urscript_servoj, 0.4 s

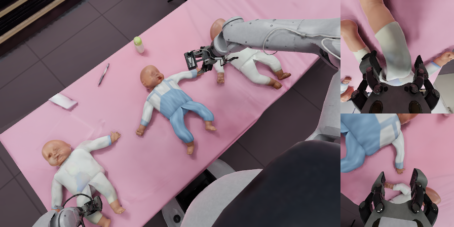R joints 36 -39 -62 -83 -19 -33 14, 498 -335 162, 28 31 -91, 92 -37 16, 71. L joints -31 -36 81 -98 157 -4 25, 302 434 46, 0 0 -100, 25 97 0, 94. Camera 239 29 924, 20 -15 -97, -62 -79 0
servoj([0.6228, -0.6885, -1.0877, -1.4414, -0.3296, -0.5689, 0.2397]) # right
rq_move(105) # right
servoj([-0.5377, -0.6241, 1.4177, -1.7086, 2.7448, -0.0615, 0.4354]) # left
rq_move(57) # left

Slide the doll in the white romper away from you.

rq_move(103) # right
servoj([-0.5919, -0.6071, 1.4419, -1.7334, 2.7454, -0.0601, 0.4638]) # left
rq_move(56) # left
